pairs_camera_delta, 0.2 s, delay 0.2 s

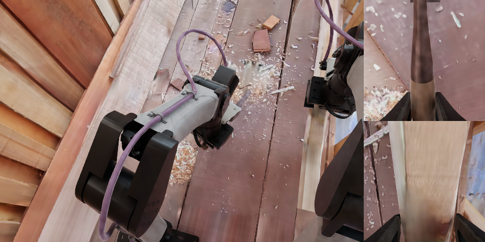R 353 -42 651, 17 24 96, 95 20 -22, 50. L 78 50 706, 13 41 90, 75 55 -36, 20. Camera 723, -13 -40 -91

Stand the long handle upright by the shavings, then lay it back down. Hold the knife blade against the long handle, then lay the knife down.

R: position x=+11 y=+21 z=+20 rotation rx=-5.8 ry=-0.7 rz=+1.7 grip=-42 | L: position x=+3 y=-1 z=+2 rotation rx=+0.6 ry=+0.3 rz=-0.2 grip=-20
